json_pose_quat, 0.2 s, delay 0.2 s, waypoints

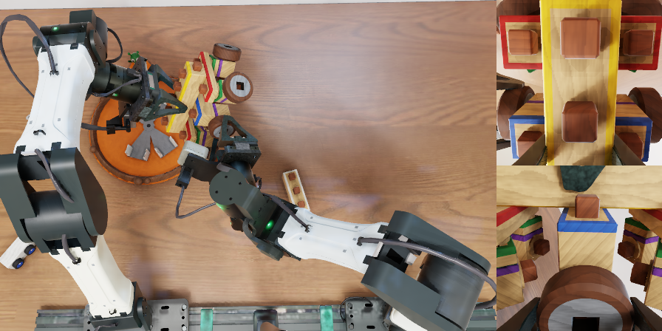R 333 77 184, 95 23 -21, 28 -37 88, 51. L 386 158 197, 3 -77 -63, 95 22 -22, 31. Camera 23 33 887, 32 0 -95, -1 -100 0
{"right": {"position": [0.333, 0.077, 0.184], "rotation": [0.271, 0.602, 0.491, 0.568], "gripper": 0.051}, "left": {"position": [0.386, 0.158, 0.197], "rotation": [0.264, 0.525, 0.735, -0.337], "gripper": 0.031}}

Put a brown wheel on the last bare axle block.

{"right": {"position": [0.331, 0.074, 0.183], "rotation": [0.274, 0.605, 0.489, 0.566], "gripper": 0.010}, "left": {"position": [0.387, 0.160, 0.197], "rotation": [0.263, 0.527, 0.736, -0.333], "gripper": 0.000}}
